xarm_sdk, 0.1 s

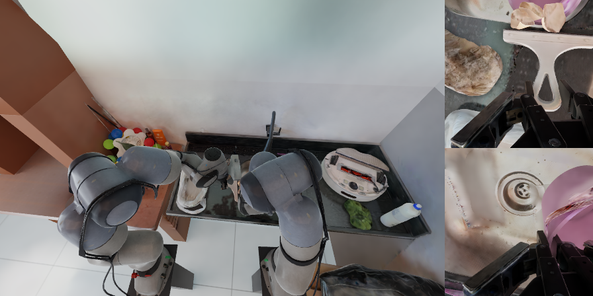R 400 -259 22, 39 -14 -91, -6 98 -18, 9. L 378 -37 120, 15 -13 -98, -98 -12 -14, 35. Camera -126 -64 1058, 63 4 -78, 3 -100 -3
right.set_servo_cartesian([400.4, -258.7, 22.4, -169.0, 22.0, -172.6])
right.set_gripper_position(89)
left.set_servo_cartesian([378.4, -36.7, 120.1, -172.0, -8.6, -84.1])
left.set_gripper_position(341)

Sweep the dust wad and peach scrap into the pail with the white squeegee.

right.set_servo_cartesian([400.2, -258.8, 22.3, -169.0, 22.0, -172.6])
right.set_gripper_position(0)
left.set_servo_cartesian([385.9, -47.7, 114.2, -173.4, -10.5, -84.2])
left.set_gripper_position(2)
